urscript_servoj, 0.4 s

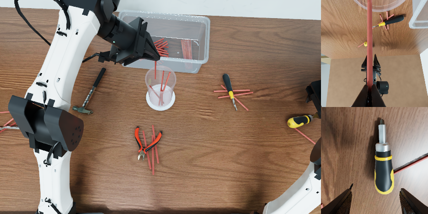R joints -29 119 97 -67 -1 44, 353 -446 93, 4 1 -100, -96 -29 -4, 50. L joints -17 127 138 -90 44 -104, 397 25 270, -5 -71 -70, 100 -9 2, 4. Camera 1 -2 858, 40 1 -91, 4 -100 0
servoj([-0.4995, 2.0802, 1.7005, -1.1659, -0.0123, 0.7651]) # right
rq_move(128) # right
servoj([-0.3021, 2.2189, 2.4026, -1.5790, 0.7753, -1.8071]) # left
rq_move(246) # left

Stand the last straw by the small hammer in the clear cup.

servoj([-0.5063, 2.0938, 1.6723, -1.1623, 0.0085, 0.7499]) # right
rq_move(127) # right
servoj([-0.3161, 2.2437, 2.4290, -1.5743, 0.8078, -1.8711]) # left
rq_move(255) # left
